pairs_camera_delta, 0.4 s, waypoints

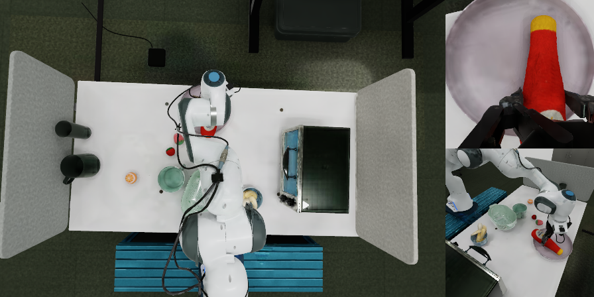R -57 -165 1039, -5 14 99, 98 20 2, 63. Camera 1065, 3 -4 -100

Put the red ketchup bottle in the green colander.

position x=+1 y=+1 z=+1 rotation rx=-0.1 ry=+0.0 rz=+0.0 grip=-50
